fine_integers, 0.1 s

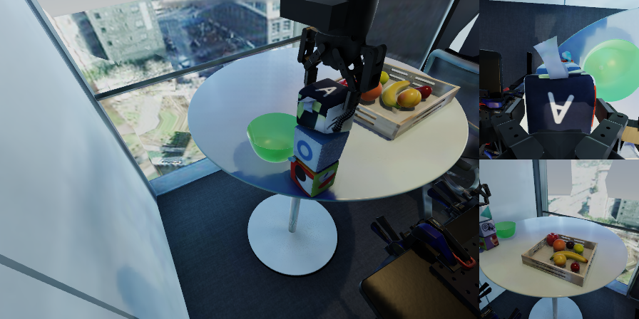R 421 246 236, 0 0 -100, 100 9 0, 85. Camera 150 525 463, 66 -24 -72, -42 -90 -9
42136,24592,23628,-21155,-23169,17,8487

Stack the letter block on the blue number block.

42114,24577,27702,-21178,-23176,-31,8500
